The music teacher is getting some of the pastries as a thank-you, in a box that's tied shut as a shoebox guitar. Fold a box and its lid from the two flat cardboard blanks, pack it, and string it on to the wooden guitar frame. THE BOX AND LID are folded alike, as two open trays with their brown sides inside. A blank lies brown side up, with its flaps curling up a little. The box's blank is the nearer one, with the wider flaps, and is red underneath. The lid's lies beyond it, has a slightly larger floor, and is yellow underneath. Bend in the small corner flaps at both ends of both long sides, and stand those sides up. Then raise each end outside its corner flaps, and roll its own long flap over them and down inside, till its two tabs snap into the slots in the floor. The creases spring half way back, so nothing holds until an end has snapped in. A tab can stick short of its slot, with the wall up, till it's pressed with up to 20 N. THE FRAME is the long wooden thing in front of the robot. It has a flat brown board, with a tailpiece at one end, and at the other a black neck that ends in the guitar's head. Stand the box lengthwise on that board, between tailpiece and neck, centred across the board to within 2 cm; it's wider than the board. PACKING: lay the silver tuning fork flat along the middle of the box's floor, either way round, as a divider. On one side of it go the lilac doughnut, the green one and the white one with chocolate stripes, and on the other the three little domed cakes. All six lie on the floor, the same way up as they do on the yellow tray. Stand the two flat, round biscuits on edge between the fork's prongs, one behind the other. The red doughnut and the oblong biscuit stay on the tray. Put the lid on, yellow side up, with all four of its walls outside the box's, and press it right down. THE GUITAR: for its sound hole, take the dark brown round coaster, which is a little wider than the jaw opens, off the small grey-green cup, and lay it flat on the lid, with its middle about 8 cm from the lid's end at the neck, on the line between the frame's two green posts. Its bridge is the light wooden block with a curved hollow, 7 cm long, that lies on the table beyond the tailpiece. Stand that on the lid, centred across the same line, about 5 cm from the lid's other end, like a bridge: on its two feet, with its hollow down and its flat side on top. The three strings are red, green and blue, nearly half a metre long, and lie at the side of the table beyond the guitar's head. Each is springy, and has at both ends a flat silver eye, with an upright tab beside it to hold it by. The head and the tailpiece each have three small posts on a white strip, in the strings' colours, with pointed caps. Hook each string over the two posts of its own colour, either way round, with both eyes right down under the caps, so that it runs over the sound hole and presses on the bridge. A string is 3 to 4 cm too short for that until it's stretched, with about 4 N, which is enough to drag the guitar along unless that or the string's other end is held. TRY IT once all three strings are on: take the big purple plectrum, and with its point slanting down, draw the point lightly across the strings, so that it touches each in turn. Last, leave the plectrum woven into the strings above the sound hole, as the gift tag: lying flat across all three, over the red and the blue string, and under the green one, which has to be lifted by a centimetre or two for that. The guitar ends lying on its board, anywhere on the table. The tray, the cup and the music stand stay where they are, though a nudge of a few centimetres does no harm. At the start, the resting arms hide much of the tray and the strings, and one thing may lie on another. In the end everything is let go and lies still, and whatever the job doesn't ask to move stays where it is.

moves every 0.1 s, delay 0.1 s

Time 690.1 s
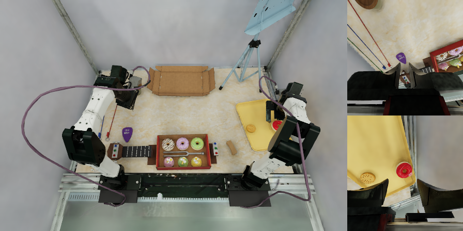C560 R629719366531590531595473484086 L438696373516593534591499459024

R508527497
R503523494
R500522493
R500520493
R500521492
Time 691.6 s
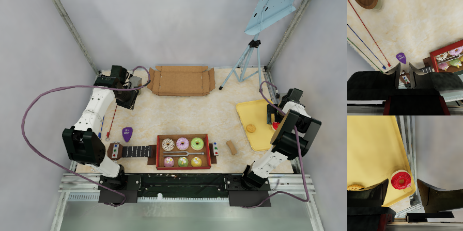C560 R635730367532589533594472483086 L438696373516593534591499459024

R495511489497500502500
R494511489497500502500
R494511489497500502500
R494511489497500502500
R494511489497500502500
R494511489497500502500
R494510489497500502500
R494510489497500502500
R494510489496500502500
R494510489496500502500
R494510489496500502500
R495510489497500502500
R495510489496500502500
R495510489497500501500
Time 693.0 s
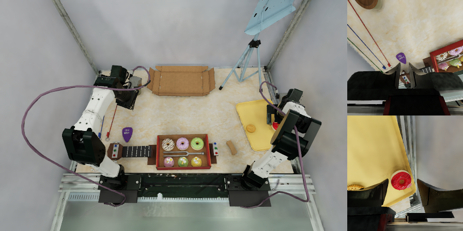C560 R635730367532589533595472484086 L438696373516593534591499459024

R495508491497500501500
R496508491497500501500
R496506492
R497506492
R496506492
R497506492
R497506492
R496506492
R496506492
R497506492
R497506492
R496506492
R495508490497500501500
R494510488496500501500
R493511486496500502500
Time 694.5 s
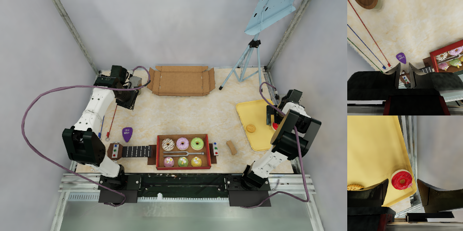C560 R635731366531589532595472484086 L438696373516593534591499459024

R494509488496500501500
R495507490497500501500
R498503495
R500501498499500500500
R500501498
R500501497
R500501497
R500501497
R500501497
R500501497
R500501498
R500501498
R499501498
R499501498
R499501498
R499501498
R499501498
R499501498499500500488
